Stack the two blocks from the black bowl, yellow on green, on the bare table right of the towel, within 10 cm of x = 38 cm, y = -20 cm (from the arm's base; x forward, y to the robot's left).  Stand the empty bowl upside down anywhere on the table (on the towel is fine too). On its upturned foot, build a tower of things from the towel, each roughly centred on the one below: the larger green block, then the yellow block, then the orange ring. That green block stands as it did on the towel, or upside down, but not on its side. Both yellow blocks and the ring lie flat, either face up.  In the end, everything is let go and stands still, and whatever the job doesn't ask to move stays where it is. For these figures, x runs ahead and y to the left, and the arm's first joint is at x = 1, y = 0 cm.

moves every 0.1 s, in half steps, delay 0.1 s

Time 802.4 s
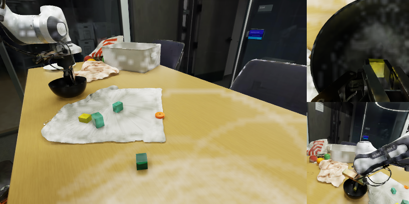C527 R399574437500600502467498594025e408455328

R515394469
R532414452494502500490
R547440434494502500490
R558472419494502500490
R563490410493502502490
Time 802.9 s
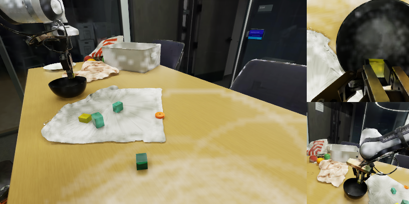C527 R405558431501600502469498595025e409447319

R564498408
R548500430
R547500434501500503490
R547498434
R553498428502502501490
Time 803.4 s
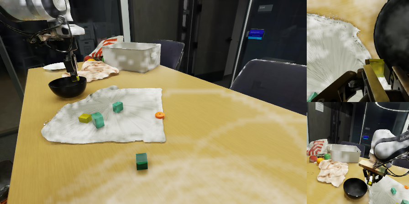C527 R416558416500600499472501596025e413440309

R543498439
R545496438
R548496436
R556496431502500501490
R547496444
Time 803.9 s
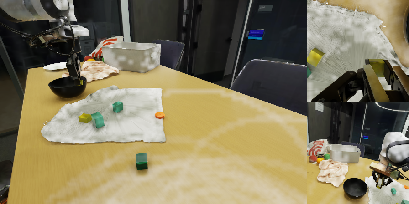C527 R425558405500600499474501596025e415436301

R550496441
R551494439
R557496433502498501490
R548496447
R552494444501500498490
